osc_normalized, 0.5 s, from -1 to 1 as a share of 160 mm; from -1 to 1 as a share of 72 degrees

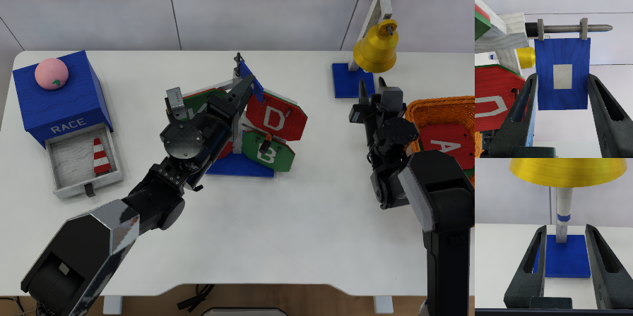R 557 -267 137, 100 2 -7, 2 -100 0, 36. L 449 2 314, 82 -57 0, -1 -1 100, 45. Camera 39 25 1035, 36 0 -93, -1 -100 0

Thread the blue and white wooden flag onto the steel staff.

[0.000, 0.000, 0.000, 0.000, 0.000, 0.000, 0.25, 0.001, -0.005, 0.001, -0.005, -0.007, -0.004, -0.21]
